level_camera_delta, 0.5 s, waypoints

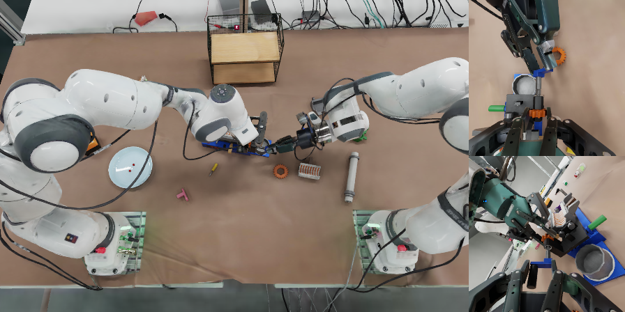R 118 935 354, -93 31 -18, 14 78 61, 40. L 34 944 377, 23 97 -4, -19 0 -98, 30. Camera 1055, -2 94 33, 100 2 0

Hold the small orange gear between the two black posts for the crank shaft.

R488500502500500500461 L500500500500500500470
